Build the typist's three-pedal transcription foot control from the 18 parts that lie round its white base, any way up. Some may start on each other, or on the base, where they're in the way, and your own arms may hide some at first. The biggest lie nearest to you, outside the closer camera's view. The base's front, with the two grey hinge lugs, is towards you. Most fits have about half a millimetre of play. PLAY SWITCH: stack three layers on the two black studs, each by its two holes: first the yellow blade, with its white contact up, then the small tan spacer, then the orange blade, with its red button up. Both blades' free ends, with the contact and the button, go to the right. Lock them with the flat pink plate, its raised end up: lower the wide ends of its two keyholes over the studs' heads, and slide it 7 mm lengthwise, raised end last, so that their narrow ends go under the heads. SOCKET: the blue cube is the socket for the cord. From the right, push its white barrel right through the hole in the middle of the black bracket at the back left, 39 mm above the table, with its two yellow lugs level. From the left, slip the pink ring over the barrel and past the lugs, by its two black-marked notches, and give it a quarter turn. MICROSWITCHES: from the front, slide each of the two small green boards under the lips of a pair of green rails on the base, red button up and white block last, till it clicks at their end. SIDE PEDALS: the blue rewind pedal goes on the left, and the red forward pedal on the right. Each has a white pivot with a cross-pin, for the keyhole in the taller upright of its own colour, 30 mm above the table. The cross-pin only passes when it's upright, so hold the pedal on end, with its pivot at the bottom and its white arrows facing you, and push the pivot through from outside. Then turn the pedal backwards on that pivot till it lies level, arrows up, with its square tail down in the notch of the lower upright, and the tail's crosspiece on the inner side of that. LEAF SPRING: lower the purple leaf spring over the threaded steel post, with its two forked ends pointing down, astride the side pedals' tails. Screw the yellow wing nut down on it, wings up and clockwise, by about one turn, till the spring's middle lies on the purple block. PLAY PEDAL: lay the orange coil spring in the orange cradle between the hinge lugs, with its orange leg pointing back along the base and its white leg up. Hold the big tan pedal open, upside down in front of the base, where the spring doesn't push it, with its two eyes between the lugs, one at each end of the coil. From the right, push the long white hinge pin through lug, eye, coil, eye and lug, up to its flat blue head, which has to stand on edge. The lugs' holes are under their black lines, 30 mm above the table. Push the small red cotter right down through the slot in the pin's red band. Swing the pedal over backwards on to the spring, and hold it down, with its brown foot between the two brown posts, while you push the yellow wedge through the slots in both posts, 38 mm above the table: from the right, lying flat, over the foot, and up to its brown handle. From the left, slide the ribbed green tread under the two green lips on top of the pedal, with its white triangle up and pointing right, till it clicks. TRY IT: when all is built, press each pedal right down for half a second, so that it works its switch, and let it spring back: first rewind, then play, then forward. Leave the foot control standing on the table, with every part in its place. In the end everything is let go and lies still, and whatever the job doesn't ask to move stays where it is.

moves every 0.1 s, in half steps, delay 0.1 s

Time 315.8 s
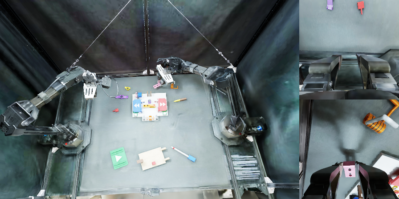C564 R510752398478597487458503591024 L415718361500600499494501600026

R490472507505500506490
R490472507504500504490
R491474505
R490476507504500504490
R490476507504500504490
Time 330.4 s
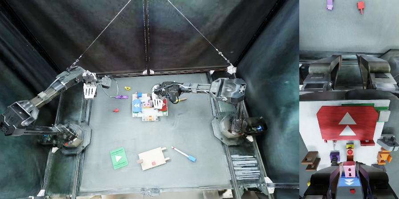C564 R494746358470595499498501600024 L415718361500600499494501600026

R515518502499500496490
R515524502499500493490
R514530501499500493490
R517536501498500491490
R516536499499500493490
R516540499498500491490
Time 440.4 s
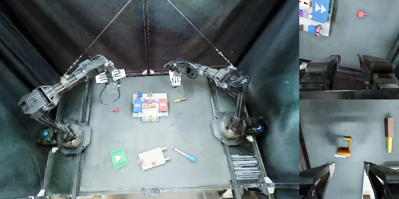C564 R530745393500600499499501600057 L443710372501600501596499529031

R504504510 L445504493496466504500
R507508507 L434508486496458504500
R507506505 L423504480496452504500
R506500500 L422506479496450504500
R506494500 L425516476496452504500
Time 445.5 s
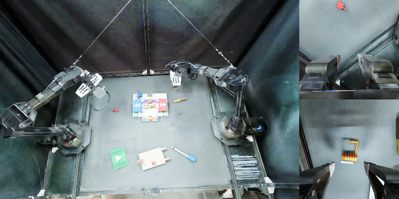C564 R531749396497600501500499600057 L415716363501600502565498576031

R506534495 L498518504496494504500
R504530496 L500518503494494503500
R504530496 L500518503493496504500
R504526496 L499518501494496505500
R504524496 L498518504494494505500
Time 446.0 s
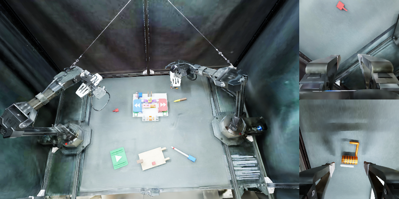C564 R531752397497600501500499600057 L415716362501600502565498576031

R506522495 L498518504496496504500
R506520495 L498518504496496504500
R506520495 L498518504494496505500
R504520496 L499518501494496505500
R504518496 L498518504494496505500
R504520496 L498518504494496503500
R504520496 L498518504494496503500
R504520496 L498518504494494505500
R504518496 L497518503494494505500
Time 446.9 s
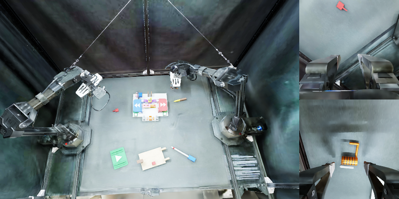C564 R531753396497600501500499600057 L415716362501600502565498576031

R503518495 L498518504494496505500
R504518496 L498518504496496504500
R504518496 L498518504496496504500
R504518496 L498518504494494505500
R504514496 L497518503494494505500
R503512497 L500518503493496504500
R503512497 L500518503494496503500
R503512497 L500518503496496504500
R503512497 L500518503494496505500
R501510499 L497518503494494505500
R503510497 L498518504494496505500
R503512497 L498518504496496504500
R503510497 L498518504496496504500
R503510497 L500518503494496503500
R503512497 L499518501493496504500
R501508499 L497518503494494505500
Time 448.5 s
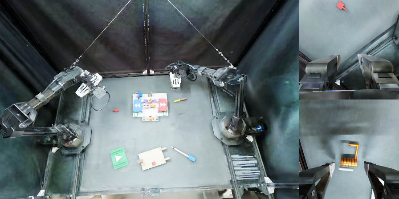C564 R532754396498600500500500600057 L415716362501600502565498576031

R501506499 L498518504494494505500
L498518504496496504500
R501504499499500499500 L498518504496496504500
R503506497 L498518504494496505500
R501504499 L498518504494496505500
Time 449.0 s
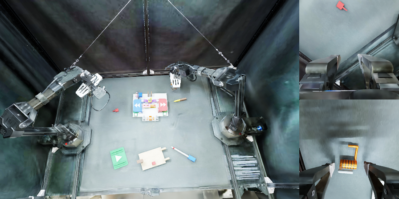C564 R532755396499600499500501600057 L415716363501600502565498576031

L498518504494496505500
R500500500 L500518503494496503500
R499496501 L500518503494496503500
L498518504494494505500
R499496501 L497518503494494505500
R497496503 L498518504494496505500
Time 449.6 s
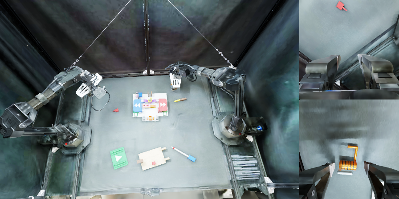C564 R532756396500600499500501600057 L415716362501600502565498576031

R497496503 L498518504496496504500
R497496503 L498518504496496504500
R496496504 L498518504494496505500
R496496504 L497518503494496505500
R496496504 L498518504494496505500
R496496504 L500518503494496503500
R497496505 L500518503494496503500
R497498503 L498518504494494505500
L497518503494494505500
L498518504494496505500
L498518504496496504500
L498518504496496504500
L498518504494496505500
R499496501 L499518501493496504500
L498518504494496505500
L498518504494494505500
L498518504496494504500
L498518504496496504500
L498518504494496505500
L499518501493496504500
L498518504494496505500
L498518504496494504500
L498518504496496504500
L498518504494496505500
R500500500500500500460 L499518501493496504500
R500500500500500500460 L499518501493496504500
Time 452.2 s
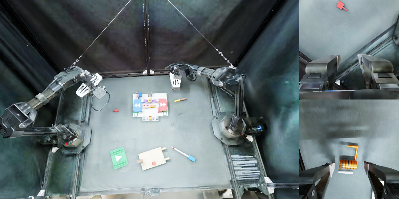C564 R532755396499600499500501600050 L415716363501600502565498576031

R499500501501500501460 L498518504496494504500
R500500500500500500467 L498518504496494504500
R500500500500500500467 L498518504494496505500
R500500500500500500467 L497518503494496505500
L498518504494496505500
L498518504496496504500
R500494500 L500518503494496503500
R500490500 L500518503493496504500
R500480500 L497518503494494505500
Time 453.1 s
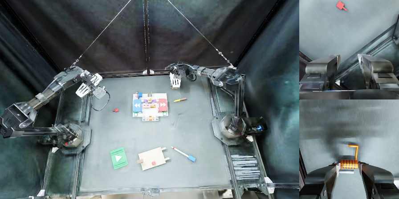C564 R532755396499600499500501600034 L415716363501600502565498576031

R500472500 L498518504494494505500
R499462501 L498518504496496504500
R497454503 L498518504496496504500
R497456503 L498518504494496505500
R499460501 L497518503494496505500
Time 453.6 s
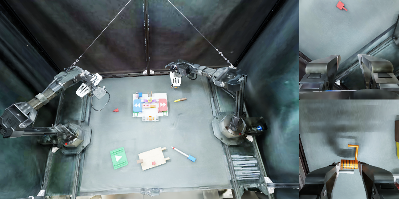C564 R532751396500600498500502600034 L415716363501600502565498576031

R497468503 L500518503493496504500
R498476504 L500518503494496503500
R498480504 L498518504496494504500
R500484503 L498518504494494505500
R499486501 L497518503494496505500
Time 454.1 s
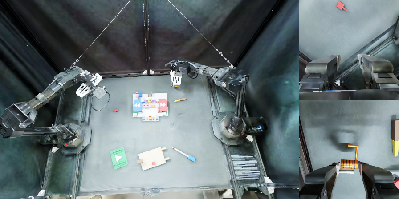C564 R532747396500600498500502600034 L415716362501600502565498576031

R497486503 L498518504494496505500
R497486503 L498518504496496504500
R499488501 L498518504496496504500
R499488501 L498518504494496505500
R499488501 L497518503494496505500
R499488501 L500518503493496504500
R499488501 L500518503494496503500
R499492501 L498518504496494504500
R499492501 L498518504494494505500
R500492500 L497518503494496505500
R499492501 L498518504494496505500
R499492501 L498518504496496504500
R499492501 L498518504496496504500
R499492501 L498518504494496505500
R499492501 L499518501493496504500
R499494501 L500518503493496504500
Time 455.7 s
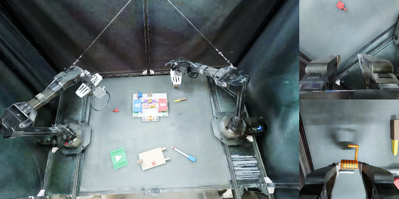C564 R532746396500600499500501600034 L415716363501600502565498576031

L498518504496494504500
L498518504496494504500
L498518504494496505500
L497518503494496505500
L498518504494496505500
L498518504496496504500
R484498488499486501490 L500518503494496503500
R466494474497472503490 L500518503493496504500
R453492462496464501490 L497518503494494505500
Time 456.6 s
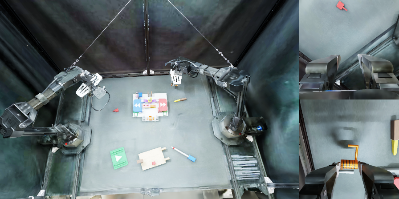C564 R531745395499600499496501600034 L415716362501600502565498576031

R446496452496458501490 L498518504494494505500
R446498446494456503490 L498518504496496504500
R451504448493458501490 L498518504496496504500
R453506448494458500490 L498518504494496505500
R455506446493458498490 L497518503494496505500
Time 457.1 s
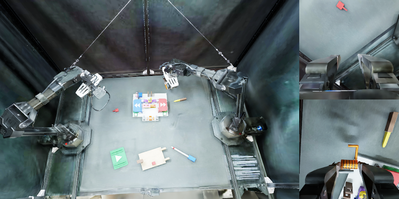C564 R521741386496600497464502593034 L415716363501600502565498576031

R455506444492458500490 L500518503493496504500
R455506444493458501490 L500518503494496503500
R457508442493458501490 L498518504496494504500
R459506442494458500490 L498518504494494505500
R461506438494458500490 L497518503494496505500
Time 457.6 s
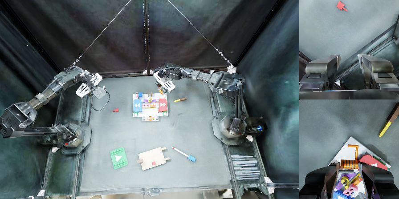C564 R511739375496600492436503577034 L415716362501600502565498576031

R461506438494456500490 L498518504494496505500
R464506438493456501490 L498518504496496504500
R464506438493458501490 L498518504496496504500
R465504437493458501490 L500518503493496504500
R468506437494458503490 L497518503494496505500
